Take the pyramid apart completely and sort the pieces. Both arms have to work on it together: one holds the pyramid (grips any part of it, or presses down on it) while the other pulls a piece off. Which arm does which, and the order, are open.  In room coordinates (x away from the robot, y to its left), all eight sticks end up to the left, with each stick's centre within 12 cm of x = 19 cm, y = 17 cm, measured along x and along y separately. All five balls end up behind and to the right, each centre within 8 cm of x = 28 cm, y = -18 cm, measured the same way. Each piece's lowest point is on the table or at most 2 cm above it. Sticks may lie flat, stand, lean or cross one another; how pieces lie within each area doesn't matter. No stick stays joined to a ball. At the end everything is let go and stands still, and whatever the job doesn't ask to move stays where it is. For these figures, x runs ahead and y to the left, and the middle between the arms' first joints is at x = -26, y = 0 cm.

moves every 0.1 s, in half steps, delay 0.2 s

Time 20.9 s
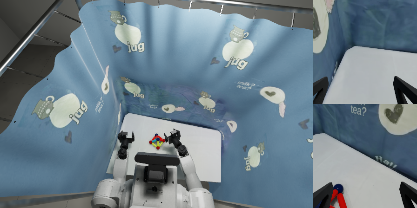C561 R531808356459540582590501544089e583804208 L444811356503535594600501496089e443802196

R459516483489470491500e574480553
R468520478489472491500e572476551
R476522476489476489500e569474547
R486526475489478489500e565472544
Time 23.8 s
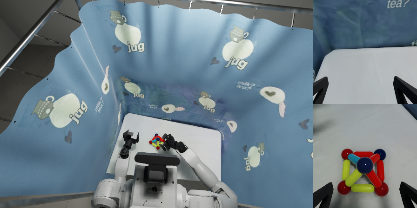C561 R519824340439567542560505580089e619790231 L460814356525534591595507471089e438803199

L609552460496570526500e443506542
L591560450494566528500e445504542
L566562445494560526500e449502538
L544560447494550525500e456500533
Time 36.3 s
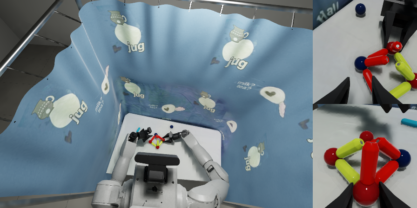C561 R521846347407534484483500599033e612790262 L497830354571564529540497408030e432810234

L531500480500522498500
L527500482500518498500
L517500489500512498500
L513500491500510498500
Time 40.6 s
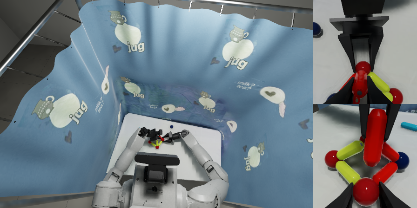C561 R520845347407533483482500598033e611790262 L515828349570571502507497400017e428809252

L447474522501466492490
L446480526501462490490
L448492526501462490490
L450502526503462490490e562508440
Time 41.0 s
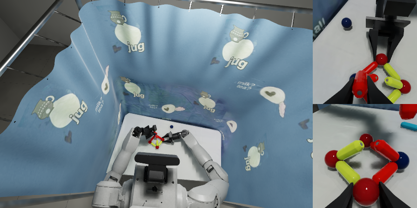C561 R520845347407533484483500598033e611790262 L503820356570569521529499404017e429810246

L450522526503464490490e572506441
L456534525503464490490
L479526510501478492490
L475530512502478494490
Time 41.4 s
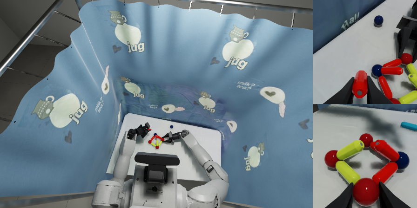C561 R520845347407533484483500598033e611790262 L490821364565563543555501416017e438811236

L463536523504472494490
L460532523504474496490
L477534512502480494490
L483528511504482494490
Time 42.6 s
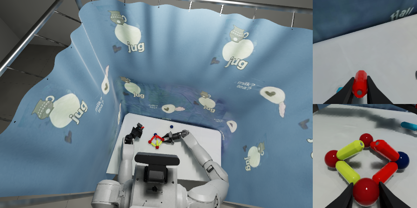C561 R520845347407533484483500598033e611790262 L474835373546555569583501444017e453810227

L484510503
L494506502
L496504502502498500490e478500500
L498504502e478500500
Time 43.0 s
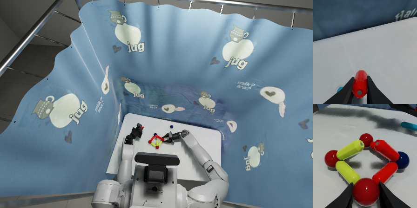C561 R520845347407533484483500598033e611790262 L473837373545555571585500447017e450810226

hold
L494504500
hold
hold
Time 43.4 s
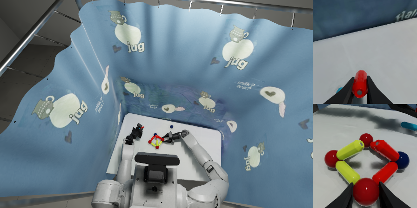C561 R520845347407533484483500598033e611790262 L474837374544554572585500448017e448810226

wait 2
L500504500
L500512500
R500500494500510500500 L500524500
R497500488500518500500 L500532500e484500503
R498502474498528500500 L500526500e480500503
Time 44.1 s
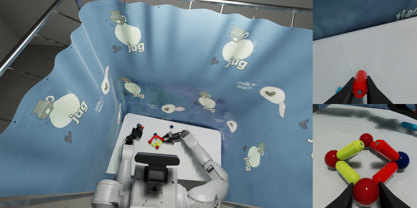C561 R520845347407533485484500599033e612790261 L474839374544554572585501447017e448810226

R498504466498534500500 L498516500
R495506458498538500500 L498506500500500500515
R491506455498538500500 L500500502500500498515
R489504457498538500500 L500498502500500498512
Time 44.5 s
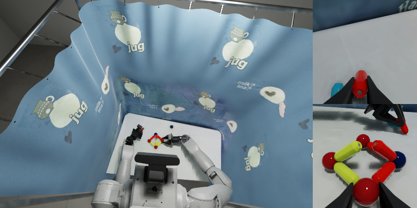C561 R519844345406533506506499600033e616790250 L473844373544555571585501447018e446810226

R485504459498538500500
R483504461498538500500 L498492498
R479502463498538500500 L500486498e484500497
R475502464498538502500 L499468486500502500500e477498490
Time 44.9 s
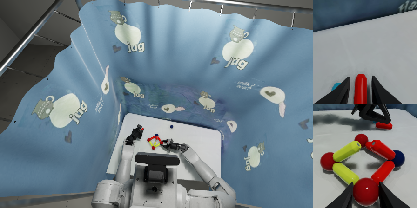C561 R517845340412533533535499594033e618791234 L473844373544554571585500447030e445810226

R474502468498538502500 L498454476
R470500472498532502500 L513456455502510500509
R470498476500526502500 L526470440502516498509
R481498485500518502500 L522486444500514500506
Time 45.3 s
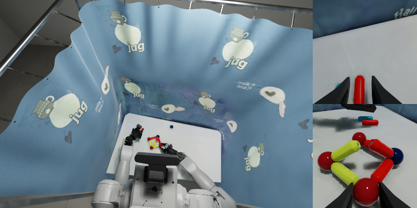C561 R514846335425533556560499580033e615792220 L474837371546553571584500446031e442810224

R490496495500510502500 L522494442500514500500
R494496498 L532496438500516500500
R496496502500504500500 L537496427500518500500
R498496504 L524500446500512500500
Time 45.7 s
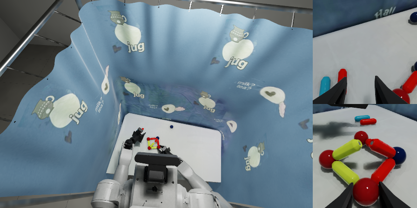C561 R511846331431533564568501573033e611794214 L479833361553552567578500438038e438808216

R498494504 L522506448500512500500
R500494504 L528506444502516498500
R498494504 L530506440502516498500
R500496502 L524510444500514500500
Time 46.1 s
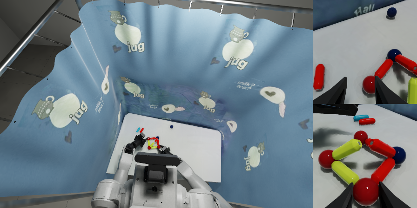C561 R511846332432534565569500572033e610794214 L485833350560551562572500430038e435806209

R498496502 L512508467498508500500
L508504475500506500500
L510502477500506500500
L512502475502506500500
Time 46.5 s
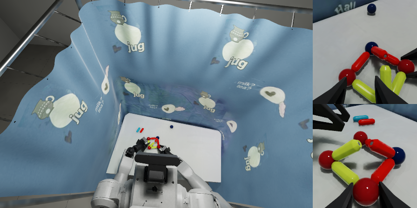C561 R511846332432534565569500572033e610794214 L489835341565551556565500424038e432804203

L510506475500506500500
L509506479
L507502483500504500500
L509500485
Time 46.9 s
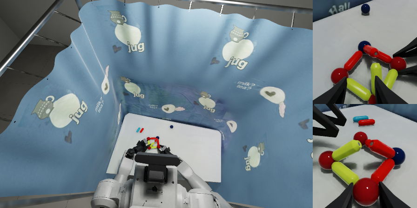C561 R511846332432534565569500572033e610794214 L491835337567550555563500422038e431803202

L505502488
L503504490500504500500
L505502490
L503502492
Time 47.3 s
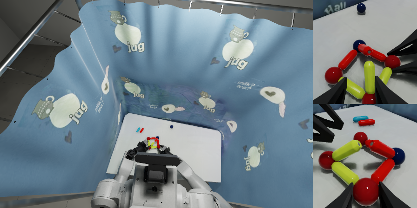C561 R511846332432534565569500572033e610794214 L492835335568550554562500421038e430802200

L502502494
L502502496
hold
hold
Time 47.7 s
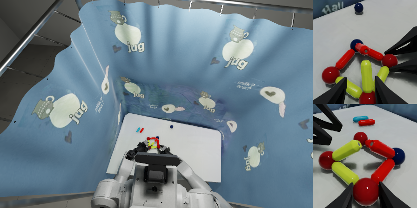C561 R511846332432534565569500572033e610794214 L493835334569550553561500421038e430802200

L508508497498490500500
L518518495496480498500
L534528504496482496500
L549532513496490494500
L529526520498494498500
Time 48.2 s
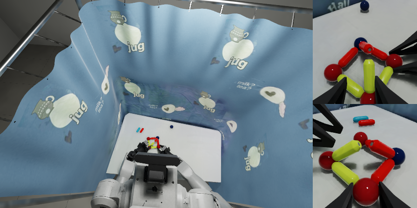C561 R511846332432534565569500572033e610794214 L494837334564550558567500425038e433802198

L512508525
L503500516
L503498508
L500500504500500500471
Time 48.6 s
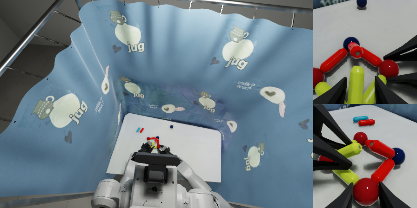C561 R511846332432534565569500572033e610794214 L500842335563550559569497428038e440802198

L498500504500500500471
L498500504500500500483
L502500502500500500492
L502500502500500500492
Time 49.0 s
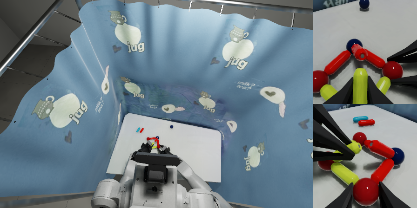C561 R511845332432534565569500572033e610794214 L499842336563550560570498428018e440803198

L502500502500500500492
hold
hold
L506496500504500494490
L510492499509500489490
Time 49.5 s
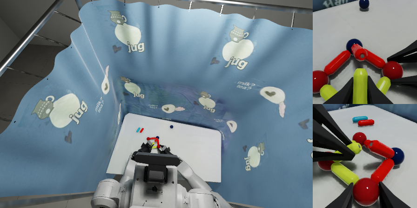C561 R511845332432534565569500572033e610794214 L500842336563550559569498428018e440803199

L514488497515500485490
L520484497517500481490
R496502494 L520484493515500483490
R496502494 L520482493511500485490
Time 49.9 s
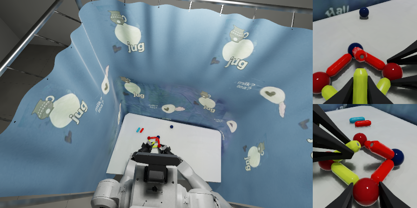C561 R512845334433533566570499571033e610794214 L501840338566541563569500428018e441803198

L514470495505500492490
R504498504 L500462498
R504500502 L484456505498496502490
R504500502 L475456512496496504490
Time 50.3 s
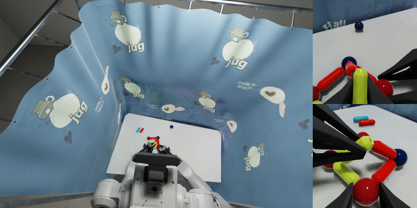C561 R511845332432534565569500572033e610794214 L505836337569531565568499427018e443802197

L452484523491490511490e483504511
L438506532487488515490
L442516530489490513490
L440514536491488513490
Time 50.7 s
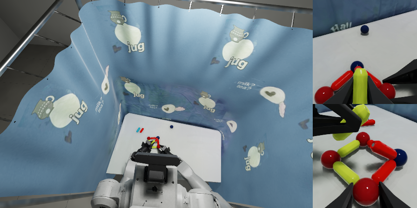C561 R511845332432534565569500572033e610794214 L500830339566538565571497430018e442802197

L440518536489488513490
L434522537485486515490
L450514530491490511490
L450512532491490511490
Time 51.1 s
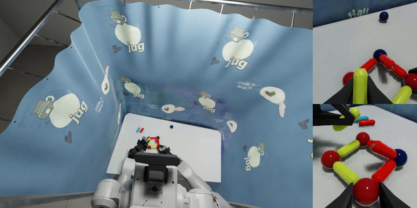C561 R511845332432534565569500572033e610794214 L488834345557549566577497436018e440804201

L444518532487490511490
L438522536485488513490
L444512534491490513490
L460508525493492509490
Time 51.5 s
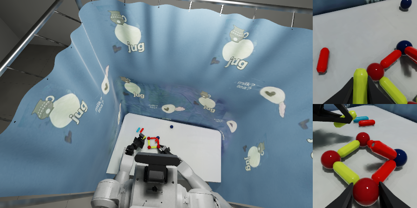C561 R511845332432533565569500572033e610794214 L478838350548559565581497442017e439806207

L467510518492494507490
L467512516492494507490
L467508516494494506490
L473504514496496504490e509504513
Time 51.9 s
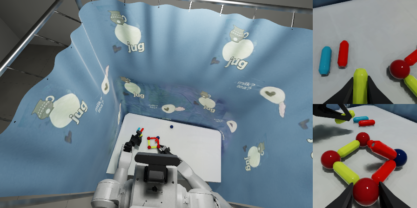C561 R511845332432533565569500572033e610794214 L471841355541566563584499446017e437807212

L481504511496498504490e513504511
L483504509
L491502509498496500490
L486504507498496502490
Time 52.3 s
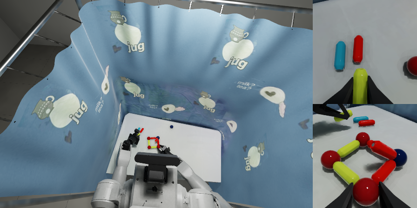C561 R511845332432533565569500572033e610794214 L465842357537569562585500448017e437808215

L484506507496496502490
L486502507
L490500507
L494498502e512502501
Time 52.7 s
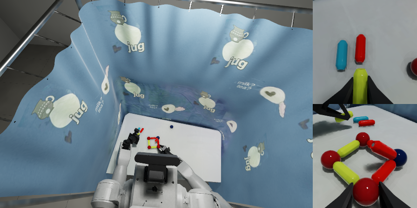C561 R511845332432533565569500572033e610794214 L465843358536570561586500449017e438808216

L496500500e512500499
L494500502
hold
hold
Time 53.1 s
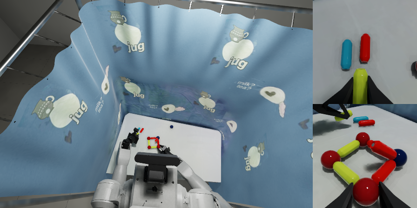C561 R511845332432533565569500572033e610794214 L463843359535571561586500450017e439809217

hold
R498498500 L500506500
R498494500 L500512500
R494492500500510500500 L500524500
R488490499502518500500 L500532500
R472494494500528502500 L500528498
R459498493500534502500 L500516498e520500499
